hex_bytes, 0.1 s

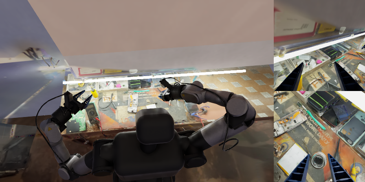R 143 1037 512, -50 80 34, 58 1 81, 38. L -327 921 463, 58 12 81, 81 -17 -56, 61. Camera 1145, -2 89 46, 100 2 0

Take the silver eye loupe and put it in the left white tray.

8F57B47DD7B67FC848FFF800800800800800800651
